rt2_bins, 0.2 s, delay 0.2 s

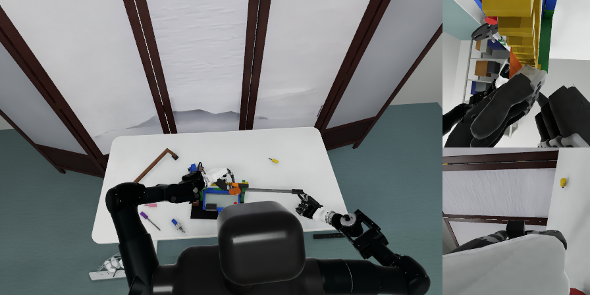R 383 -316 111, 88 45 16, 14 9 -99, 22, tips -18 140 185, -14 179 189, -25 143 149, -46 148 144, -68 151 138. L 407 -26 161, -26 -83 -49, 96 -24 -11, 16, tips 45 122 189, 45 179 194, 49 130 148, 69 134 140, 89 138 129. Camera -104 41 1182, 57 -2 -82, -4 -100 -1

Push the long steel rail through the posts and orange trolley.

0 128 132 128 128 128 128 255 128 128 128 128 128 128 128 128 128 128 128 128 128 128 128 129 128 128 128 127 128 255 128 128 128 128 128 128 128 128 128 128 128 128 128 128 128
